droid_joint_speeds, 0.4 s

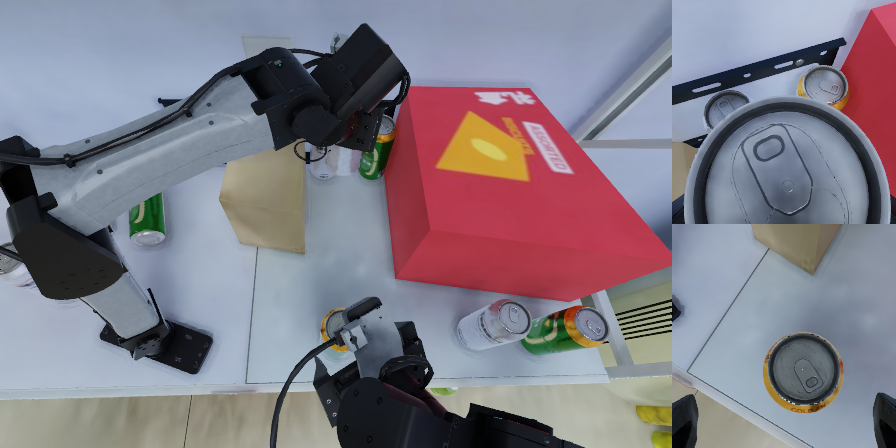R joints 89 63 59 -49 25 33, 74 -28 217, 42 54 -73, 75 -66 -5, 91. L joints -39 101 105 -55 -27 -32, 397 86 278, 71 1 -70, 3 -100 2, 67. Camera 7 0 693, 44 9 -89, 32 -95 6

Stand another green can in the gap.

[0.02, 0.00, 0.00, -0.01, 0.00, 0.02, 0.07, -0.10, 0.14, -0.28, 0.27, -0.15, -0.26, 0.74]
